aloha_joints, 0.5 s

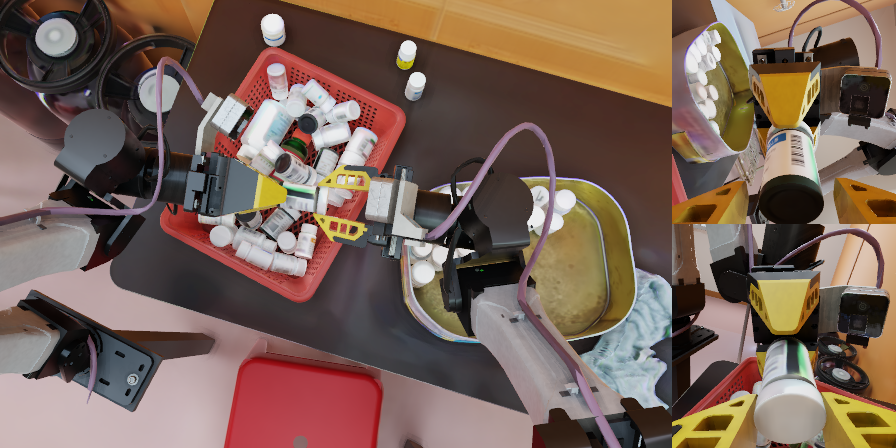R joints 34 119 65 54 -73 -14, 295 78 191, -29 96 0, 93 28 24, 30. L joints -5 84 21 61 68 -75, 278 129 192, 29 -96 -1, -22 -8 97, 43. Camera 164 8 768, 19 8 -98, 44 -90 1
[-0.094, 1.465, 0.372, 1.069, 1.181, -1.313, 0.46, 0.593, 2.072, 1.129, 0.937, -1.276, -0.250, 0.32]

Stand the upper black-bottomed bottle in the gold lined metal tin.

[0.000, 1.320, 0.462, 0.535, 1.289, -0.951, 0.47, 0.496, 1.972, 1.123, 0.532, -1.363, -0.568, 0.26]
